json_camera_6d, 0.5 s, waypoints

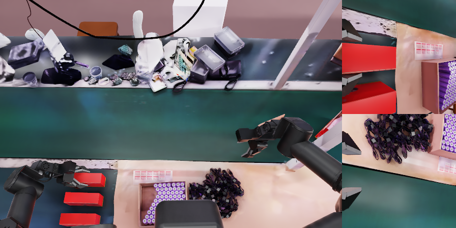R 311 149 1201, -37 47 80, -17 -88 44, 57. L -384 290 1245, 64 36 68, -2 89 -45, 55. Camera 1304, -1 -45 -90
{"right": {"position": [0.311, 0.149, 1.201], "rotation": [-0.913, -0.022, -0.408, -0.174, -0.883, 0.436], "gripper": 0.057}, "left": {"position": [-0.384, 0.290, 1.245], "rotation": [0.765, -0.274, -0.582, -0.022, 0.893, -0.449], "gripper": 0.055}}

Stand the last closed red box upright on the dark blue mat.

{"right": {"position": [0.311, 0.149, 1.201], "rotation": [-0.913, -0.022, -0.408, -0.173, -0.883, 0.435], "gripper": 0.058}, "left": {"position": [-0.385, 0.278, 1.226], "rotation": [0.767, -0.271, -0.582, -0.024, 0.894, -0.447], "gripper": 0.058}}
